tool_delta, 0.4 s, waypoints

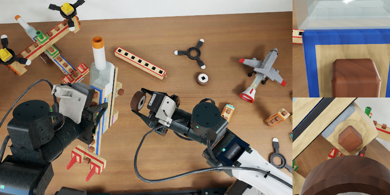R -18 591 217, -87 14 46, 43 -21 88, 51. L -122 550 196, 45 51 73, 88 -10 -47, 32. Camera 893, -1 93 36, 100 1 0

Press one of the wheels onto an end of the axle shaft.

R515501499499503498459 L500500500500500500468
